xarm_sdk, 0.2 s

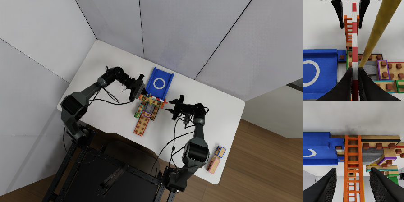R 387 -113 105, -4 69 -72, -100 -5 1, 44. L 377 49 199, 1 -71 -71, -100 -2 1, 7. Camera 153 -96 1151, 20 10 -97, 42 -91 0
right.set_servo_cartesian([386.6, -112.7, 104.6, 179.4, 44.0, -87.8])
right.set_gripper_position(378)
left.set_servo_cartesian([376.9, 49.3, 199.4, 179.0, -45.0, -88.0])
left.set_gripper_position(59)

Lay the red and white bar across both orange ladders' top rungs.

right.set_servo_cartesian([386.7, -112.6, 104.7, 179.3, 44.0, -88.0])
left.set_servo_cartesian([379.7, 45.6, 191.5, 179.8, -44.9, -87.8])
left.set_gripper_position(0)
